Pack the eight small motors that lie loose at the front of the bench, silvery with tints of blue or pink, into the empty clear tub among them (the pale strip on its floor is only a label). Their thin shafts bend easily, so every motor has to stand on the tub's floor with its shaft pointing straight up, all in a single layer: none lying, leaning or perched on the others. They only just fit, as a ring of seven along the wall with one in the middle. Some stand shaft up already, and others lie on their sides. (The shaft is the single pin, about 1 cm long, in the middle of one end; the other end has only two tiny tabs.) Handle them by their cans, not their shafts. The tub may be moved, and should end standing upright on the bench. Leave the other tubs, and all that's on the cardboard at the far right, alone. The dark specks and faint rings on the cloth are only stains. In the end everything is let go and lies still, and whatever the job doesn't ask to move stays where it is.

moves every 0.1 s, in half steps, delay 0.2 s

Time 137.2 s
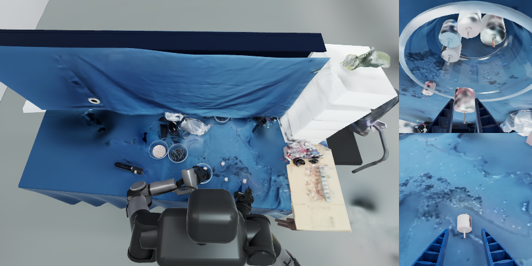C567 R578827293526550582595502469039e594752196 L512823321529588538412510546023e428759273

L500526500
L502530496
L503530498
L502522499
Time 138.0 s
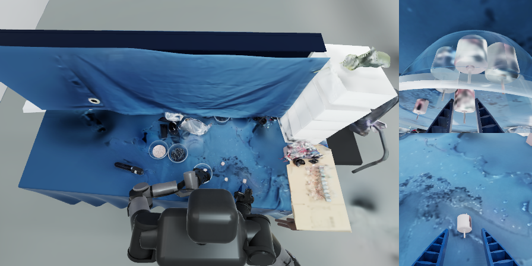C567 R578827293526550582595502469039e594752196 L513834321529587540410510543023e430761271

L505506496500500500514
L500502497500500500506
hold
hold
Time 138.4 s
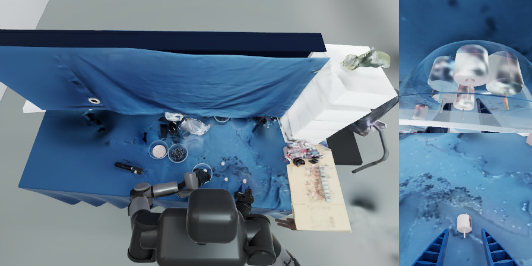C567 R578827293526550582595502469039e594752196 L513836321529587540411510544029e430761271

hold
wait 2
L500472500
L500444500
L481426512500498500511
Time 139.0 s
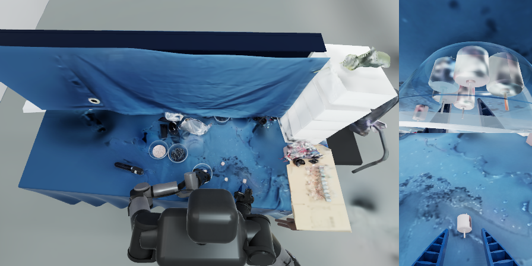C567 R578827293526550582595502469039e594752196 L513835320529587540411510544029e430760272

L458424517500496500511e455456529
L471454515500498500506e469468521
L493484508
hold
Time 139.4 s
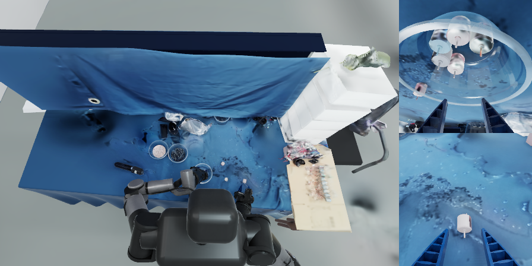C567 R578827293526550582595502469039e594752196 L508822321528587540410510542039e424756275

hold
hold
L491498502e492502493
L464496509499498498500e473506475
L426496518e450508450
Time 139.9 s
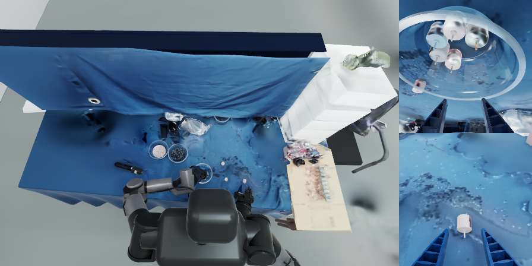C567 R578827293526550582595502469039e594752196 L507821322528587539410510542039e422755275

L391492525498496501500e432504431
L365488524501496504500e425496421
L355484520506496508500e427486417
L360482514508498511500e435480421
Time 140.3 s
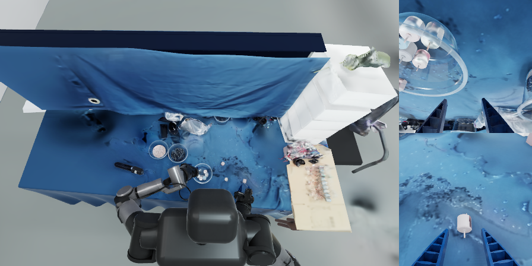C567 R578827293526550582595502469039e594752196 L490819326527588539410509543039e413755265

L386482506506502511500e452480436
L428488502503502508500e470484460
L471494502e487492482
L494500499
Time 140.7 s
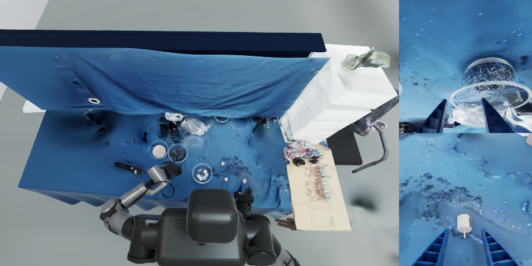C567 R578827293526550582595502469039e594752196 L467816328522588543410501544039e401752252

hold
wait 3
R503506510
R506512521
R509512528
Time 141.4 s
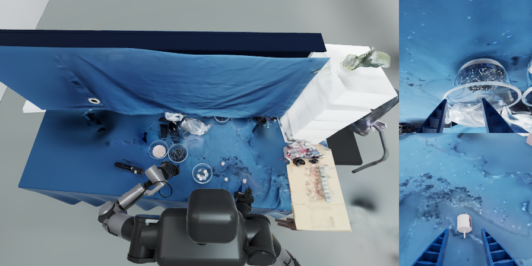C567 R578827293526551582595502469039e594752196 L463815328521588543410499544039e400751250

R507512530502498499500
R506512528
R508512527
R507510525
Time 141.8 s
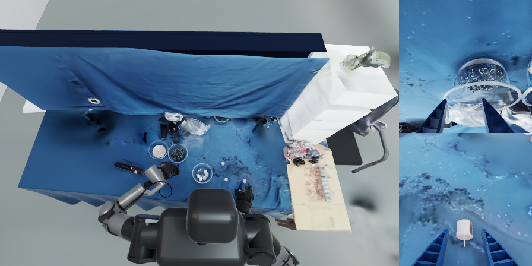C567 R579830297526550582595501470039e594754199 L463815328521588543410499544039e400751250

R505516516
R500524507
R500528503
R498522501
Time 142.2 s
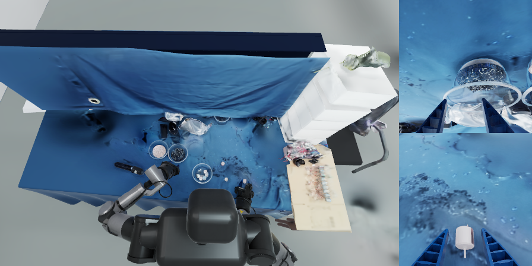C567 R581834301526550583595502469039e593757202 L463815328521588543410499544039e400751250

R498516501
R498514501
R497508502500498500474
R497502502500498500474
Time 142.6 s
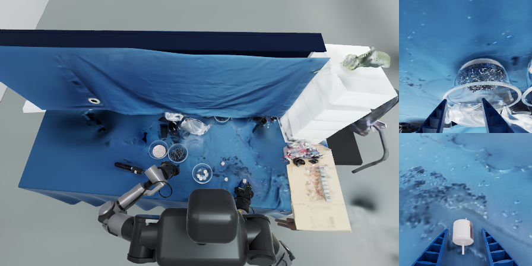C567 R581838301526550583595501469039e592759204 L463815328521588543410499544039e400751250

R498498501500498500487
R500498500500498500491
R498500501500500500491
R498500501500500500491
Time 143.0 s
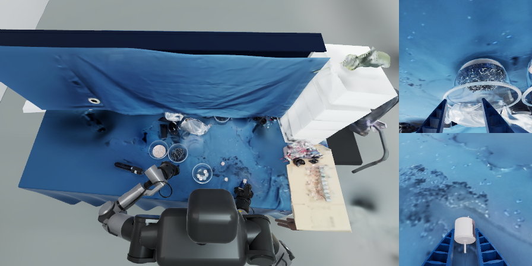C567 R581838302525550583595501470023e592759204 L463815328521588543410499544039e400751250

R500472500
R500444500
R500424513504510512490
R498416524508520527490
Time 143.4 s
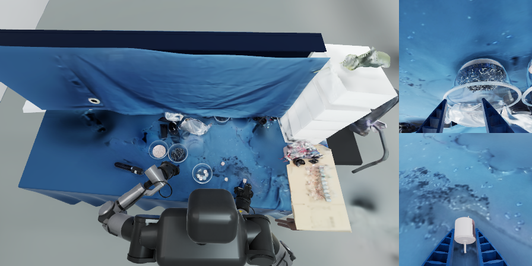C567 R580837302525550583596501471023e593758204 L463815328521588543410499544039e400751250

R496408531510524530490
R496410531509524528490
R493410530509524528490
R494410532510522530490
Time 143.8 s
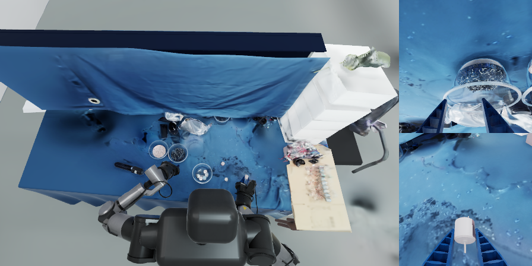C567 R579818306527552581589519458023e595755201 L463815328521588543410499544039e400751250

R493408533510522530490
R495408534511524527490
R495442524508514517490
R500478510504504505490
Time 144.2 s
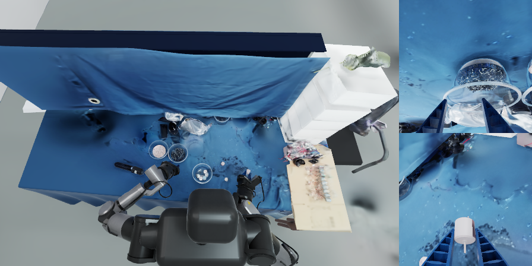C567 R578801311530554579574539445023e593757203 L463815328521588543410499544039e400751250

hold
hold
hold
R498500501501500502490e500500500
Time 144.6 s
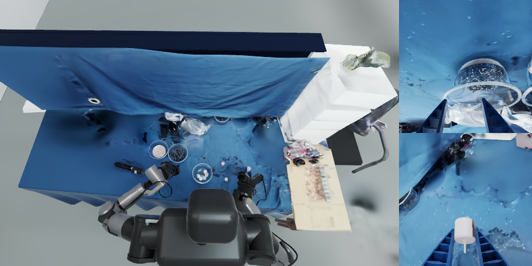C567 R577796313531553579570544443023e592759205 L463815328521588543410499544039e400751250

R492508503502502509490e500502503
R485516506500506517490e497508512
R476522511501510524490e494512522
R465526514500514530490e491516527
R456532515498514537490e490518533
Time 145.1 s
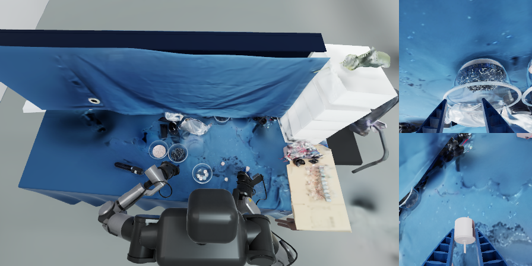C567 R575798314528555578563551441023e592760206 L463815328521588543410499544039e400751250

R447534520500516543490e489518536
R443534521498520544490e487520542
R433536518493522548490e485522546
R427532520493524550490e483520550
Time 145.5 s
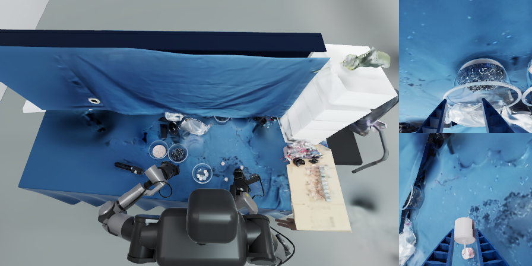C567 R565805317521563575538565434023e589764213 L463815328521588543410499544039e400751250

R423530521493524550490e483518550
R416526518490524550490e481516555
R415524517487526550490e480514556
R414518515485526546490e478512557
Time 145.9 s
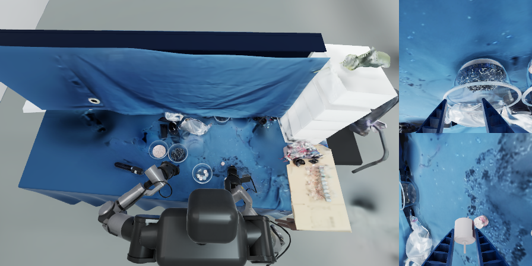C567 R550812321508573568498568427023e586768223 L463815328521588543410499544039e400751250

R414514510484526542490e478508557
R416508508483524540490e478506554
R420506503482522539490e479504551
R427504503481524535490e480502550
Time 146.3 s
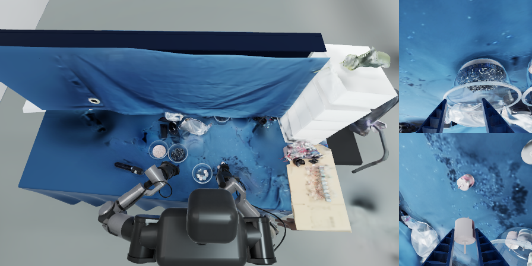C567 R534816323496580559464554424023e582770233 L463815328521588543410499544039e400751250

R430502498481522527490e479500549
R436498498483518523490e478498544
R443496498484514522490e482496536
R455496497485514516490e486496531
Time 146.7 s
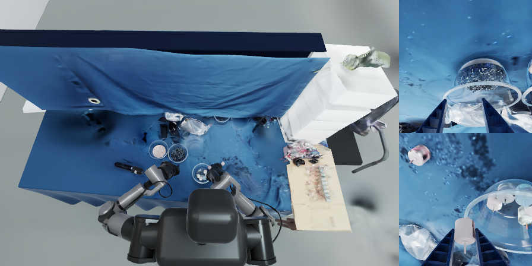C567 R517817322482586548437528427023e577770244 L463815328521588543410499544039e400751250

R466498495488512511490e487496525
R472498496492506509490e490498517
R485500496494504505490e496498511
R494498499e499498506
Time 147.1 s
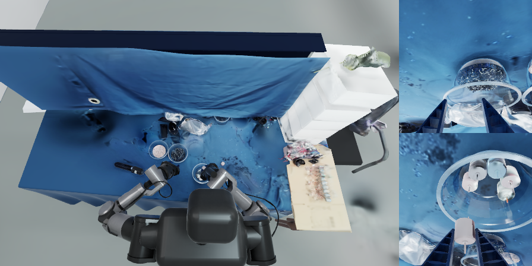C567 R508817321476588541428512432023e574770250 L463815328521588543410499544039e400751250

hold
hold
hold
hold
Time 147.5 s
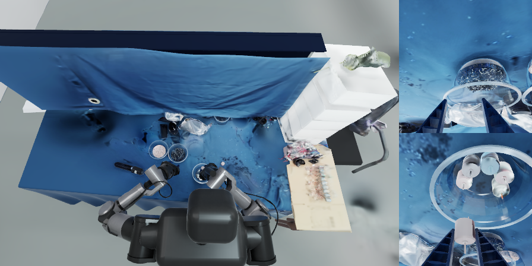C567 R507816321476589540427510433023e574769251 L463815328521588543410499544039e400751250

R498512501500502500490
R495524504500506500490
R494530502500506500490
R492530499500506500490
R494530499500508500490
R493530500500506500490e500498507
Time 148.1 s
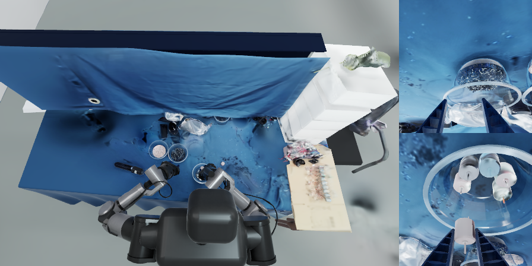C567 R506821322477588541424510435023e572770250 L463815328521588543410499544039e400751250

R496528501500506500490e505496514
R500526503
R500528500
R502530499
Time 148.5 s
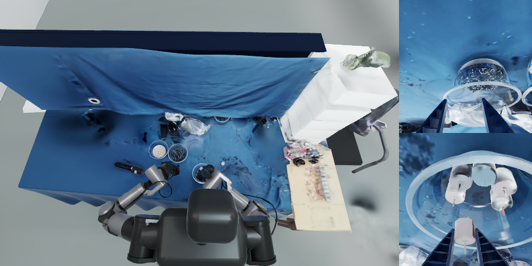C567 R505826322479588542421510439023e572770251 L463815328521588543410499544039e400751250

R502522499
R503522498e509496508
R506524498e512496509
R509520498
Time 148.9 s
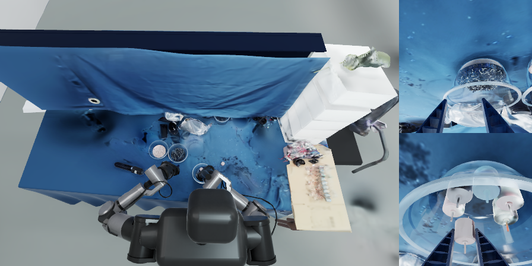C567 R505831322479588542421510439023e572770250 L463815328521588543410499544039e400751250

R504514499
R503508500500500500514
R503504500499500498506
hold
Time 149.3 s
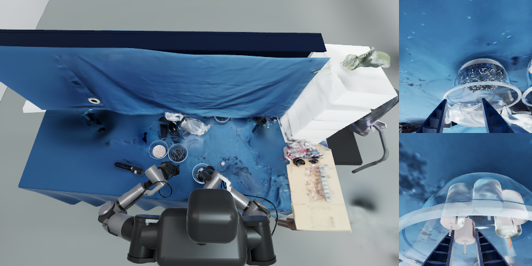C567 R505835322479588542421510439025e573770251 L463815328521588543410499544039e400751250

hold
hold
hold
hold
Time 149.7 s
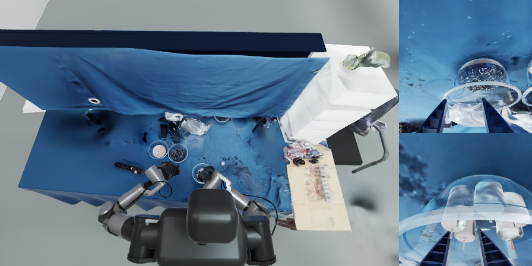C567 R506835322480588542421511439029e573769251 L463815328521588543410499544039e400751250

R500472500
R500444500
R516446498499486496500
R533464490497470490500
R544470492496466485500
R541470491496468485500
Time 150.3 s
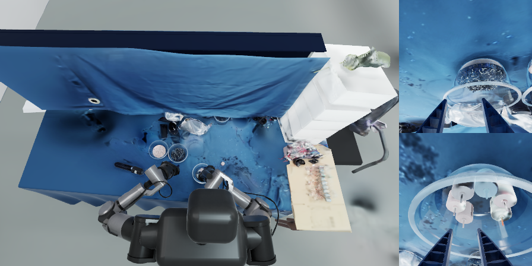C567 R507827320478590538427511432029e576768254 L463815328521588543410499544039e400751250

R540468493496468485500
R541470491496466485500
R542468493496466485511
R543470490496468485511
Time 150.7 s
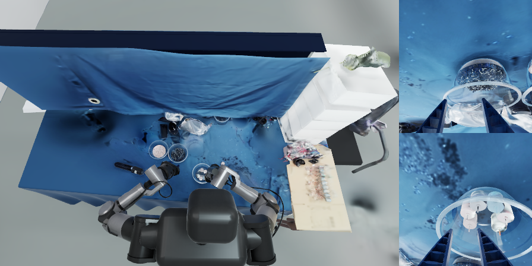C567 R515822316480594528449514415029e585762260 L463815328521588543410499544039e400751250

R524480499498482491505
R509492506
R501498504
hold
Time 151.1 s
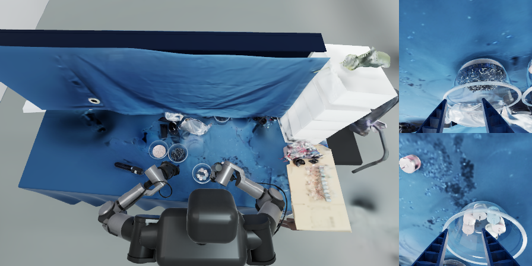C567 R521817314483596522466515407039e590757264 L463815328521588543410499544039e400751250

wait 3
R508504497500498497500e503498498
R527514489497486492500e512494499
R551524481491474484500e520486500
R572532476487468480500e527482502
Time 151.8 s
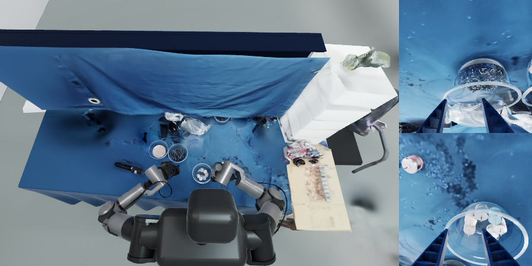C567 R523818314483596522469516406039e590757264 L463815328521588543410499544039e400751250

R582530473486462478500e530478503
R585528470484462479500e531476501
R578522471484466482500e528478501
R565514476486474488500e523482500
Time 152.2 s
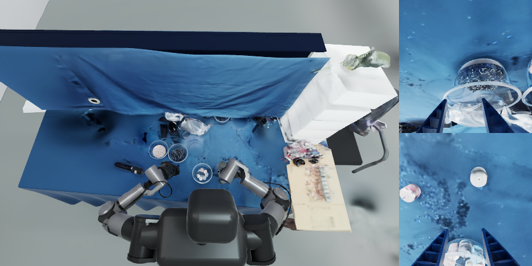C567 R535823309492599511493510401039e595754264 L463815328521588543410499544039e400751250

R540508487492484493500e514488499
R518504497498496497500e506494501
R503502498
hold
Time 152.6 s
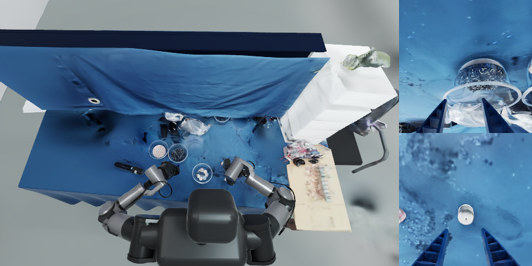C567 R548826304499600501513501401039e599750264 L463815328521588543410499544039e400751250

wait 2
R503512500
R503524500
R502522499
R499522496
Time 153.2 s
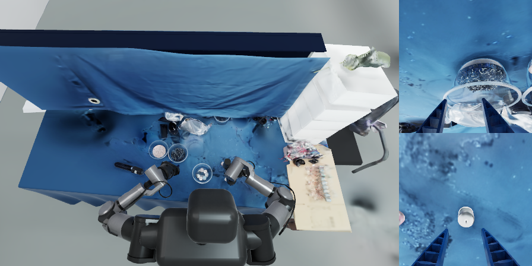C567 R548827305499600501513501401039e600750264 L463815328521588543410499544039e400751250

R499526498
R499530496
R500522497
R500518497
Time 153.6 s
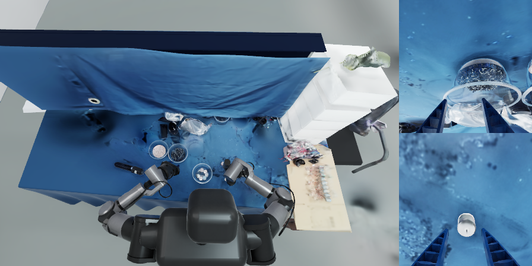C567 R548832305500600501513501401039e598751264 L463815328521588543410499544039e400751250

R499516498
R498510497500498500474
R498504497500498500474
R499502498498500501487
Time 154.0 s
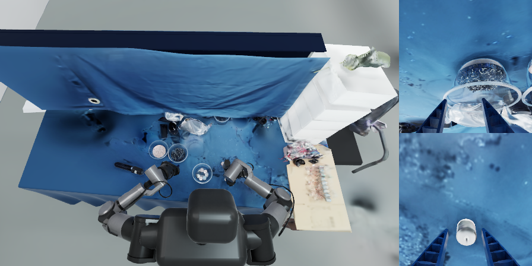C567 R549836305500600501513501401033e598752263 L463815328521588543410499544039e400751250

R499502498498500501491
R499500498500500500491
R499500498500500500491
R499474498
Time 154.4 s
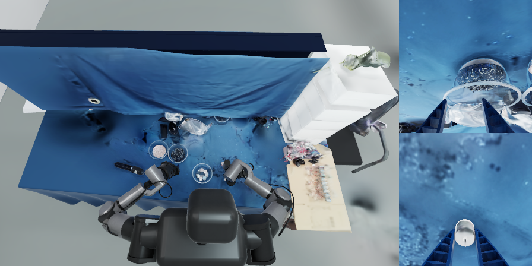C567 R549836305499600501514501401023e598752263 L463815328521588543410499544039e400751250

R499446498
R468428517504488502490
R435426527506478505490
R417426530506474508490e473472561
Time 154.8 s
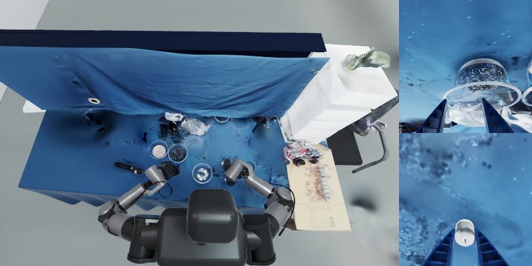C567 R548829304500600500515500401023e598750265 L463815328521588543410499544039e400751250

R421426528506472508490e471464565
R456454521507482502490
R487484510503494500490
hold
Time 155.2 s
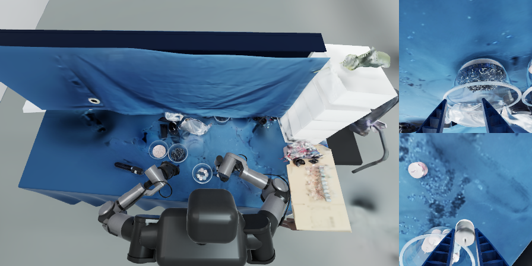C567 R533816309495600503531504405023e594746275 L463815328521588543410499544039e400751250

hold
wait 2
R479502506503492500490e485504506
R429512516506472505490e450516520
R373520521510450507490e408522535
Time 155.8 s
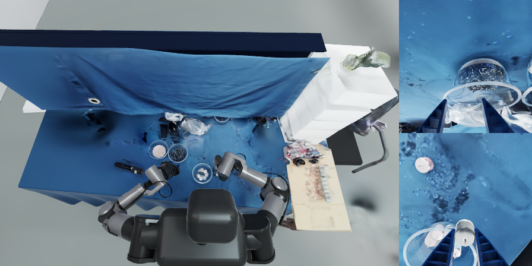C567 R532815309495600503534505406023e591746277 L463815328521588543410499544039e400751250

R343518518514440505490e383520538
R352510510514442502490e386512531
R398504502511460502490e422504516
R459502499506486501490e469500506
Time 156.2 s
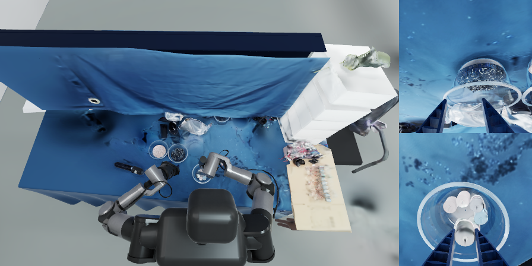C567 R507818313489599508565513425023e576749282 L463815328521588543410499544039e400751250

R494502499
hold
hold
hold
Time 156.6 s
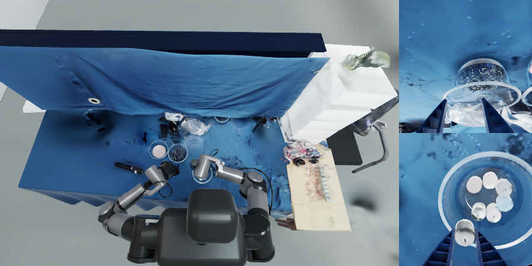C567 R498819313488599511573516434023e567750284 L463815328521588543410499544039e400751250

R503510508
R507520512
R510526513
R508526511
R508526511
R507524510
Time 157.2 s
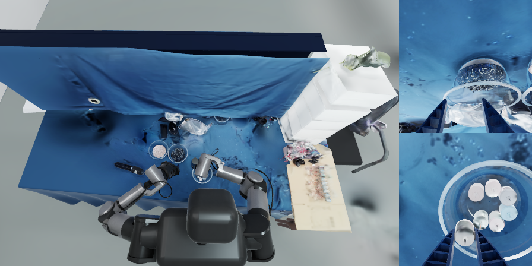C567 R499822316487599511573517434023e567750283 L463815328521588543410499544039e400751250

R505526504
R502530499
R499532496
R499522496
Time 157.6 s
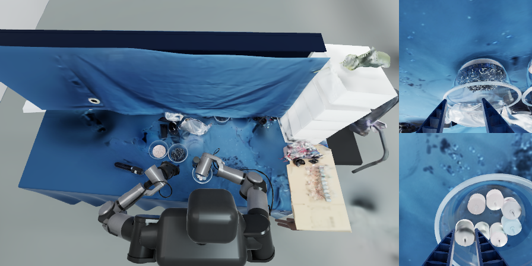C567 R501827318488599511573517433023e567751283 L463815328521588543410499544039e400751250

R501520494
R502526493
R504522492
R502514493
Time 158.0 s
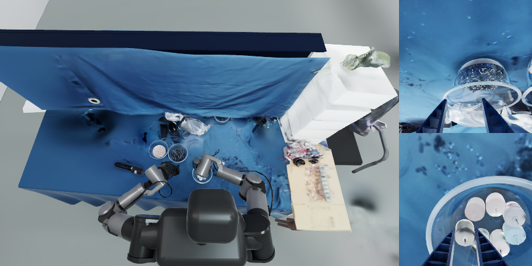C567 R501832317488599511573517433023e566752281 L463815328521588543410499544039e400751250

R500506497498498501514
R500504497497498500506e499494506
hold
hold
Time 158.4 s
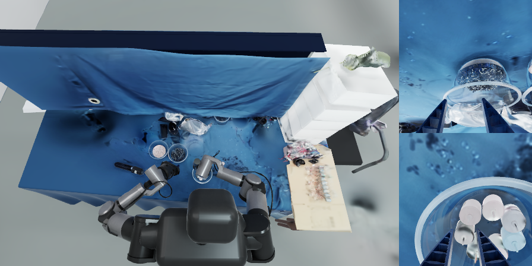C567 R501835317487599511573517434026e566753281 L463815328521588543410499544039e400751250

hold
hold
hold
R500472500
R500444500
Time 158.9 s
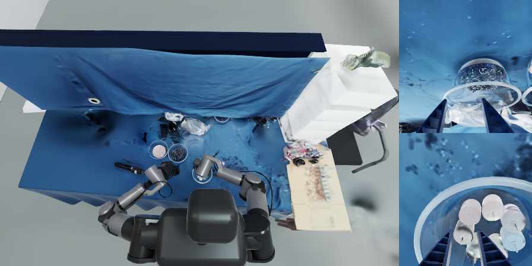C567 R501835316488599510573516434028e567752282 L463815328521588543410499544039e400751250

R514416512500506500511
R533404520499512498511
R522440519502508499506
R503482510
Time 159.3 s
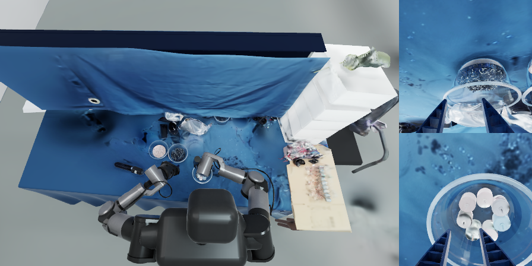C567 R504823316489599508571514431036e569749284 L463815328521588543410499544039e400751250

hold
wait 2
R542508526496516498500e512502496
R643530572488554491500e540506483
R732546585479582486500e561510471
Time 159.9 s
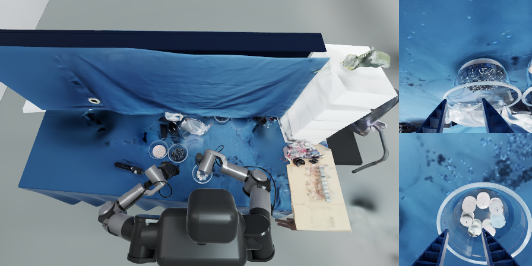C567 R507818319490599509568514428039e573747285 L463815328521588543410499544039e400751250

R706542547482570489500e552508473
R596520510492532496500e526504485
R517506500497506500500
hold
